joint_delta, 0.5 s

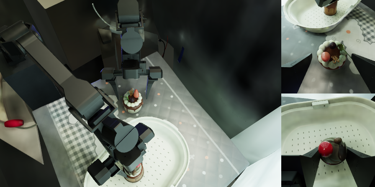R joints 14 145 125 -35 2 4, 606 -108 47, 56 10 -82, 16 -99 -1, 44. L joints -29 109 62 1 3 3, 418 13 57, 58 -37 -73, -54 -84 -1, 86. Camera 732 -168 686, -42 28 -86, 56 83 0

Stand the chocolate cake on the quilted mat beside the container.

R497464532429499499498 L508336468369506506500
